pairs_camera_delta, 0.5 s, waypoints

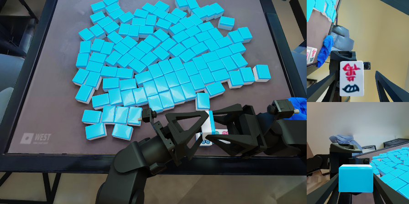R 121 50 352, -98 -16 -10, 7 -80 60, 50. L 103 47 347, 87 -49 8, -26 -58 -77, 64. Camera 485, -1 -37 -93

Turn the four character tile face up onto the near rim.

R: position x=+0 y=-2 z=-2 rotation rx=+0.2 ry=+0.2 rz=+0.0 grip=-11 | L: position x=+5 y=+3 z=+1 rotation rx=-0.2 ry=+0.2 rz=+0.3 grip=+1
